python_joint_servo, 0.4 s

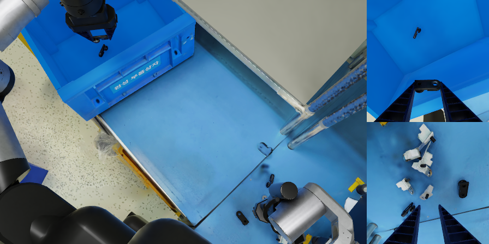R joints -63 -61 75 -115 -64 72 104, 308 -173 61, 2 -4 -100, -86 50 -4, 35. L joints -66 82 -51 -68 92 91 44, 409 467 239, 4 4 -100, 67 -74 0, 45. Camera 166 25 1012, 21 15 -97, 56 -83 0
right.servo_j([-1.100, -1.060, 1.303, -2.012, -1.115, 1.253, 1.811])
right.gripper.move(0.035)
left.servo_j([-1.149, 1.437, -0.888, -1.180, 1.603, 1.588, 0.762])
left.gripper.move(0.045)

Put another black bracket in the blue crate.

right.servo_j([-0.926, -1.222, 1.240, -2.103, -0.962, 0.968, 1.940])
left.servo_j([-0.979, 1.469, -0.891, -1.158, 1.632, 1.396, 1.089])
left.gripper.move(0.000)
